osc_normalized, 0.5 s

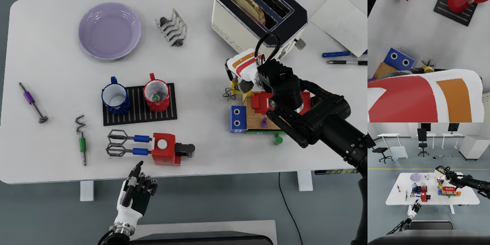R 528 -111 129, -12 30 -94, 89 45 3, 16, tips -49 112 194, -57 151 212, -55 106 159, -75 108 152, -96 111 146. L 317 144 108, 86 -7 50, 49 -8 -87, 30, tips 34 110 188, 39 174 197, 42 129 142, 58 138 132, 77 146 123. Camera 166 35 1075, 26 -1 -97, -3 -100 0

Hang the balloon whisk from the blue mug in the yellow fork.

[-0.002, -0.053, -0.050, 0.000, 0.000, 0.000, 1.00, 0.000, 0.000, 0.000, 0.000, 0.000, 0.000, 0.000, 0.000, 0.000, 0.000, 0.000, 0.000, 0.000, 0.000, 0.000, 0.000, 0.000, 0.000, 0.000, 0.000, 0.000, 0.46, 0.000, 0.000, 0.000, 0.000, 0.000, 0.000, 0.000, 0.000, 0.000, 0.000, 0.000, 0.000, 0.000, 0.000, 0.000]
